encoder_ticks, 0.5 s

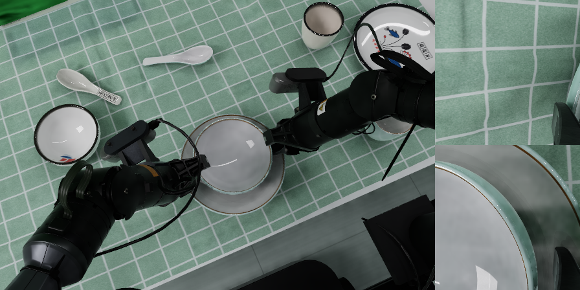R joints 24 86 -39 36 34 2, 233 -115 64, 13 43 -89, -8 -89 -44, 13. L joints -37 91 -50 -25 35 -22, 236 54 72, 10 -40 -91, 3 -91 41, 11. Camera 94 54 681, 28 -11 -95, -38 -92 0
2327,3032,1607,2458,2440,2072,13,1629,3081,1480,1768,2442,1795,11

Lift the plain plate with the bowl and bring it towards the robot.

2323,3125,1656,2637,2328,1865,0,1630,3151,1532,1658,2330,1922,0
